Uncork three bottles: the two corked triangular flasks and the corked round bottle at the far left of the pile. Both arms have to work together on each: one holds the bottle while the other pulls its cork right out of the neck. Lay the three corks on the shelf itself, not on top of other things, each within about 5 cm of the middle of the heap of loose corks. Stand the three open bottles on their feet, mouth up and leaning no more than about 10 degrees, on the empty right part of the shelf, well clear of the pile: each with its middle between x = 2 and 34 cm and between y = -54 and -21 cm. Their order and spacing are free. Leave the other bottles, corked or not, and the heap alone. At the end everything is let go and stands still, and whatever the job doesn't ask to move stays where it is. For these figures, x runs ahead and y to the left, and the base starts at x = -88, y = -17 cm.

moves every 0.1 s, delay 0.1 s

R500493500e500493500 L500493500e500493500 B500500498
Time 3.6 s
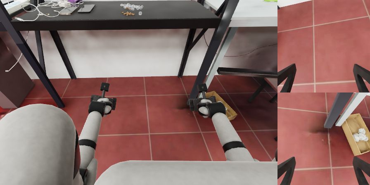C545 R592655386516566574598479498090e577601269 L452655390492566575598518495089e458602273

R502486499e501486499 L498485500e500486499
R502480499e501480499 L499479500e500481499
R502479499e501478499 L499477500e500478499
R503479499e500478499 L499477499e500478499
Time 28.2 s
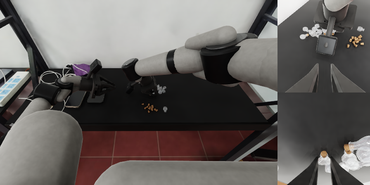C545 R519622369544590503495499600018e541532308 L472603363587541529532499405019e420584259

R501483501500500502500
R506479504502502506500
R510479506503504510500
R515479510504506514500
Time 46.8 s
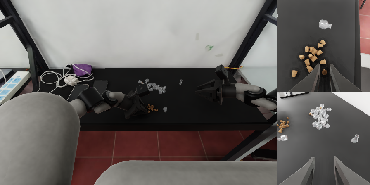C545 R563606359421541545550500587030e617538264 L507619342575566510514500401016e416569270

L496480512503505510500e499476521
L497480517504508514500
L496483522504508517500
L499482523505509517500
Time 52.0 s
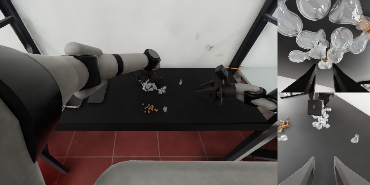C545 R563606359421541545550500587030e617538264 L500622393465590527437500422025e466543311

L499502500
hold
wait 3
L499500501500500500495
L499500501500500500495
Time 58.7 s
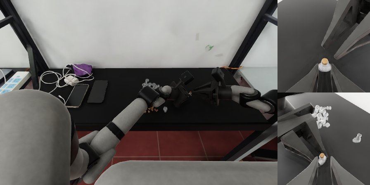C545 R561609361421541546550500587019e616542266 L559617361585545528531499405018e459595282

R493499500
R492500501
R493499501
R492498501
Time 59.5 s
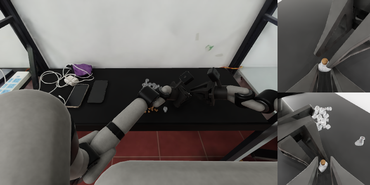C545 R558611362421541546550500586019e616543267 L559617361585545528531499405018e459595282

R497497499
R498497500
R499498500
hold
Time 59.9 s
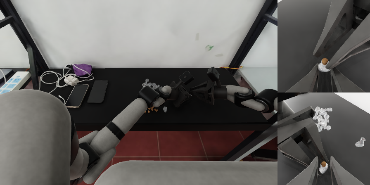C545 R557610362421541546550500587019e615543267 L559617361585545528531499405018e459595282

hold
R499499499500499500495
R500499500500499500495
R500499500500500500494
R500499500500500500495
R500499500500500500495
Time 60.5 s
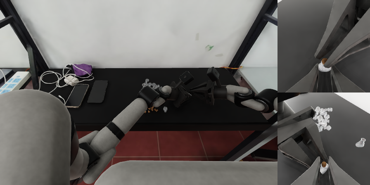C545 R557610362421541546550500587010e615543267 L559617361585545528531499405018e459595282

R500499500500500500495
R500499500500500500495
R500499500500500500495
R500499500500500500495
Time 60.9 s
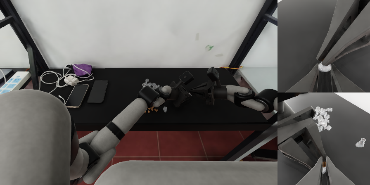C545 R557610362421541546550500587006e615543267 L559617361585545528531499405018e459595282

R500499500500500500507
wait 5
R500497500
R500495500
R500492500 L500499499
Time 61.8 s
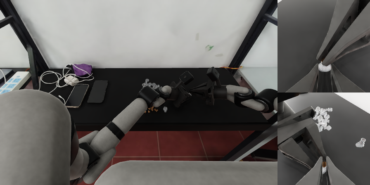C545 R557610362421541545550500587006e616543267 L559617361585545528531499405018e459595282

R500490500 L500500499
R502489499 L500504499
R506491497 L500507500
R506495496 L500506500
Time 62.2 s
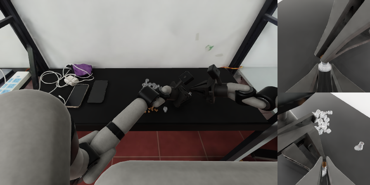C545 R558607362421541545550499587006e616541266 L559618361585545528531499405018e459595282

R505496496 L500506500
R503496496 L500506500
R504496497 L500508499
R502496498 L500507499
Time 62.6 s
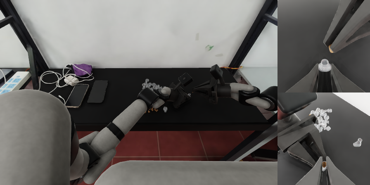C545 R559607361421542545550500587006e616540265 L559620362585545528531499405018e459595282

R500496498 L501505499
R500496499 L501504499
R500496499 L500503499
R500497499 L500502499
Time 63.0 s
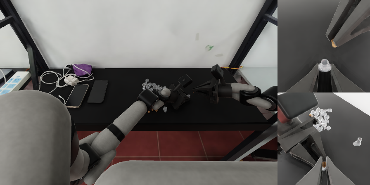C545 R560606360421542545550500587006e616539265 L559621362585544528531500405018e459595282

R500497499 L500502499
L500502499
L500502499
L500502499
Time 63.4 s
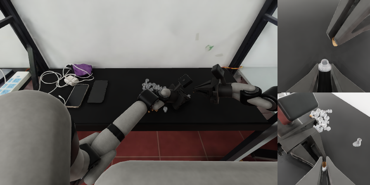C545 R560606360421541545550500587006e616539265 L559621362585544528531500405018e459596282

L499502499
L499502499
hold
hold
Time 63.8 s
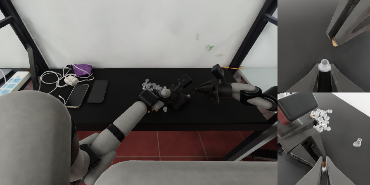C545 R559606360421541545550500587006e616539265 L559621362585544528531500405018e459596282

hold
L500500500500500500514
L500500500500500500513
L499500500500500500510
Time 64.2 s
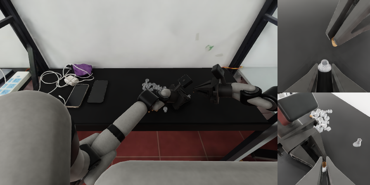C545 R560606360421541545550500587006e616539265 L559621362586543528531500405029e459596281

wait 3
L498498500
L496496499
L493492497
L490488496
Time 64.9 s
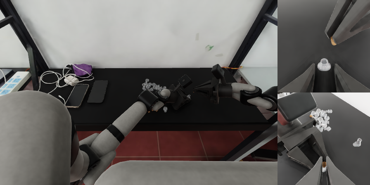C545 R560606360421541545550500587006e616539265 L558621361585544528531500405030e458596281

L482483495
L477477495
R498500500 L473473494
R495500499500499499500 L471476492
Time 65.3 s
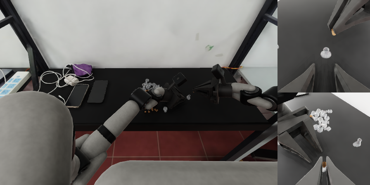C545 R559606360421541545550500587006e616539265 L549616359585545529532500405030e451595278

R494501499 L474480492
R487502498499499497500 L474483491
R480504496498499496500 L472482490
R476503495498498496500 L470483491
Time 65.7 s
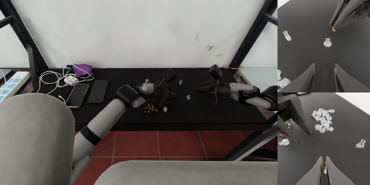C545 R555607358421544543548501588006e616539266 L537610357585545529532500405030e441593274

R473504496499498495500 L470487490500501498500
R469506495498498494500 L469490488
R465505493498497495500 L470493488
R464504494498496494500 L471492488
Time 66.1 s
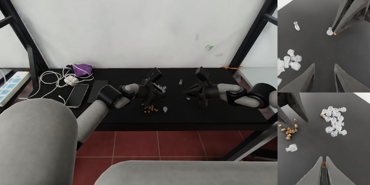C545 R543609356422550538545501589006e615540268 L523608354585545529533499406030e432590267

R465505494498497493500 L470491487e473483482
R464504494499497494500 L469493488501501498500e472480482
R465504494499497495500 L469494488
R468506495499497494500 L468494489
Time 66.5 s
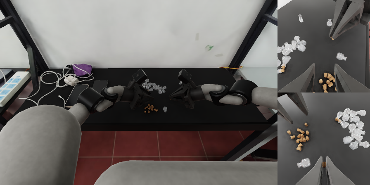C545 R530612353425558533541501591006e612543273 L509607351585544530533499406030e422585260

R469505495499497494500 L471494487
R474506496499498496500 L472494487
R480508498500499497500e492515509 L471494486501502498500e482480480
R486510499500499496500e493515507 L473494487e484480482
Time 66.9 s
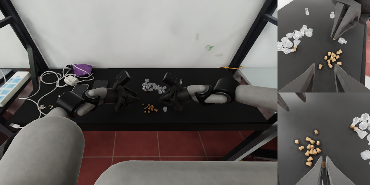C545 R520614351428563529537500593006e609547278 L494605348585542530534500406030e416580253

R491507499 L485497490
R495505500 L490497491
R499505502 L488495492
R500507502 L487493494
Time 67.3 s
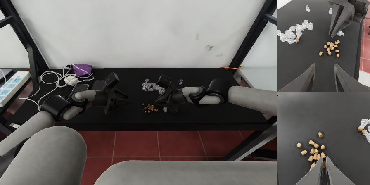C545 R517617350428564528536500593006e607550279 L487605345585543530533500406030e412576248

R500506503 L491495494
R502507503 L493496495e497493494
R502505503 L496495497e496492497
R502505503 L497495497
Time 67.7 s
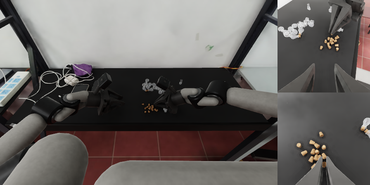C545 R516618350428564527536500593006e607551279 L483605344586543529532499405030e412575244

R502504503 L496494498
R503505503 L496494498
R503505503 L496494497
R502504504 L498493498
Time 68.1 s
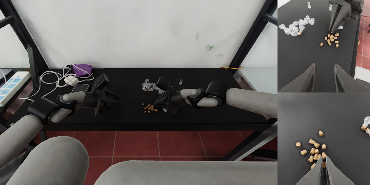C545 R517619350429564528536500593006e607552279 L480605343586543529532499405030e411574243

R501503503 L500493499
R501502503 L502493499e497493501
R502502503 L503493499e497493501
R502502503 L503495500
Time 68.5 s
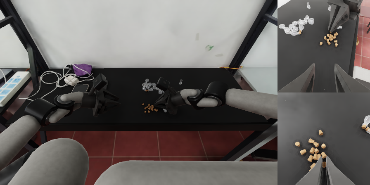C545 R516619350429564528536500593006e607552279 L479605343586543528532499405030e411574243

R502502503 L502494501
R501501502 L502494501
L502495501
L502495501
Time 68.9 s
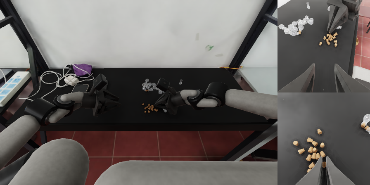C545 R517620350429565528537499593006e607552279 L479604343586542528531499405030e410573243

L501497500
hold
hold
L500498500
L500498500
L500498501
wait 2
R501499500499500500514
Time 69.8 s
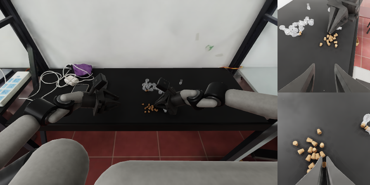C545 R517620351429565528537499593006e607552279 L479604343586542528532499405030e410573243

R501499500499500500510
R500499500499500500505
hold
hold
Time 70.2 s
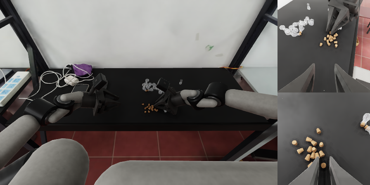C545 R517620351429565529537499593016e607552279 L479604343586542528532499405030e410573243

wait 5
R500497500
R501494500
R502490499500499499500
R503486500501499497500
R502482502501497493500
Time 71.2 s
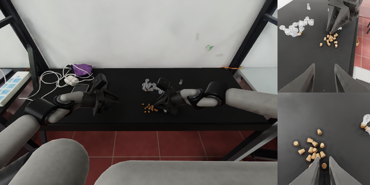C545 R517618351430565528536500593016e606550280 L479604343586542528532499405030e410573243

R501482504500495490500
R498482506500493486500
R494484507501492484500
R494485508502491483500
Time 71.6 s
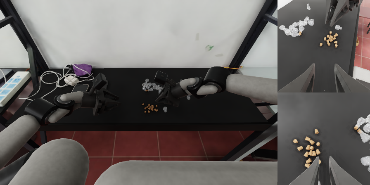C545 R518612353441578522528495596016e604544285 L479604343586542528532499405030e410573243

R497486510501492483500
R498487511501492482500
R496487512501491482500
R495489512501491482500
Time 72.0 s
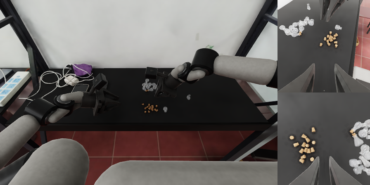C545 R517609356459590515515491598016e596537293 L479604343586542528532499405030e410573243

R496490514502492482500
R497492515502492482500
R497493515501492482500
R497494516501492482500
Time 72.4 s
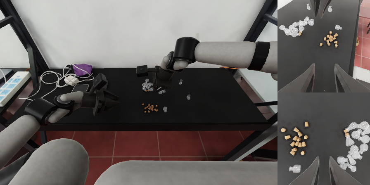C545 R517607362482598511502489599016e584530300 L479604343586542528532499405030e410573243

R496493516501491483500
R496493516501491482500
R497493516501491482500
R493495515501491483500
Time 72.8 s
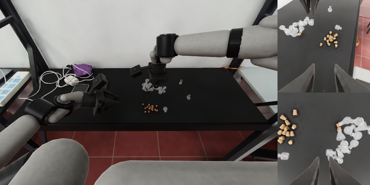C545 R518606368506599510489491599016e570524305 L479604343586542528532499405030e410573243

R494496514501491483500
R495500513501491482506
R495502513501490482506
R494506511501491485509
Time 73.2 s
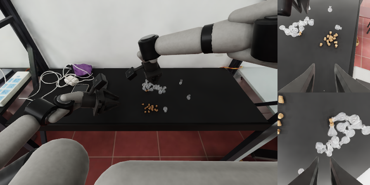C545 R518606373529595511477496597021e555522307 L479604343586542528532499405030e410573243

R495507509501493488506
R497506506500495492500
R498508502499497495500
R499508501500498497500
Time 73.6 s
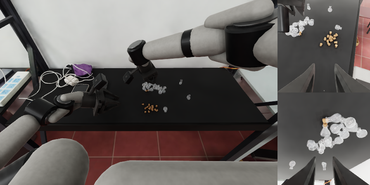C545 R516608377539591514470498595026e547524307 L479604343586542528532499405030e410573243

R500508501500498497500
R500508501500498497500
R500508501
R500508500
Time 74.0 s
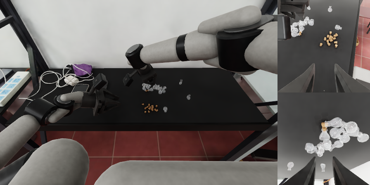C545 R516611377542590514469499595026e544526308 L479604343586542528532499405030e410573243

R500505500
hold
hold
hold
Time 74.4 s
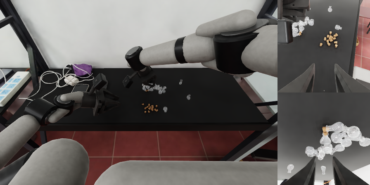C545 R516613377542590514469500595026e544528308 L479604343586542528532499405030e410573243

hold
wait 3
R500505500
R500511500
R500514499
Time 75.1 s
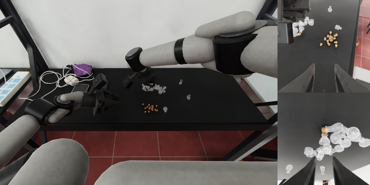C545 R516615377542590515469499595026e544529308 L479604343586542528532499405030e410573243

R500512499
R499509500500499501500
R499507500
R500506500
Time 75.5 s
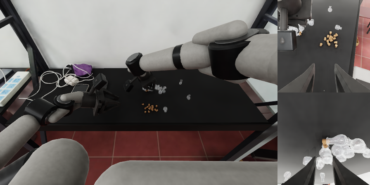C545 R516619377541590515468499595026e543532308 L479604343586542528532499405030e410573243

R500504501
R499504501
R498504500
R499504500
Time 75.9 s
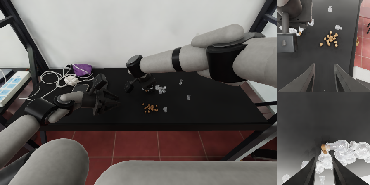C545 R516621377541590515468499595026e543533308 L479604343586542528532499405030e410573243

R499502500
hold
hold
hold
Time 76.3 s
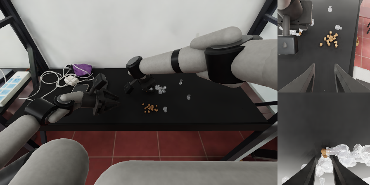C545 R516622377541590515468499595026e542534308 L479604343586542528532499405030e410573243

hold
R500499500500500500495
R500499500500500500495
R500499500500500500490
R500499500500500500490
R500499500500500500491
